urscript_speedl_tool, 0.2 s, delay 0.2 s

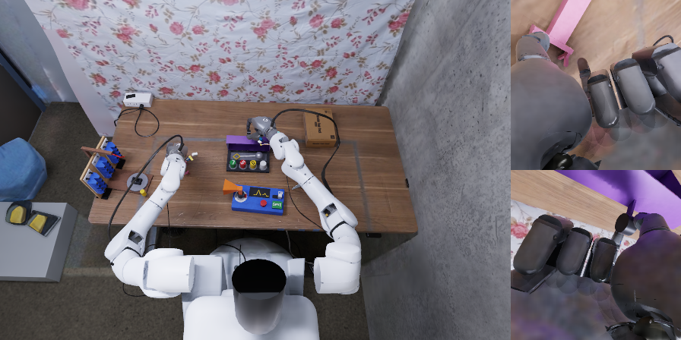R -8 1143 836, -34 92 18, -5 18 -98, 20, tips -55 -149 227, -56 -179 230, -21 -142 134, -1 -145 130, 17 -145 120. L -322 1248 722, -40 91 -11, -29 -1 96, 45, tips -80 140 216, -80 198 217, -35 150 115, -16 152 116, 7 158 114. Camera 1306, 2 87 49, 100 -2 0

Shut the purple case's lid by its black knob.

speedl(in_tool([0.006, 0.098, 0.005, 0.00, 0.00, 0.00]), a=5) # right
rq_move(221) # right
set_thumb([0.000, 0.000, 0.000]) # right
set_index([0.000, 0.000, 0.000]) # right
set_middle([0.000, 0.000, 0.000]) # right
set_ring([0.000, 0.000, 0.000]) # right
set_little([0.000, 0.000, 0.000]) # right
speedl(in_tool([0.000, 0.000, 0.000, 0.00, 0.00, 0.00]), a=5) # left
rq_move(136) # left
set_thumb([0.000, 0.000, 0.000]) # left
set_index([0.000, 0.000, 0.000]) # left
set_middle([0.000, 0.000, 0.000]) # left
set_ring([0.000, 0.000, 0.000]) # left
set_little([0.000, 0.000, 0.000]) # left
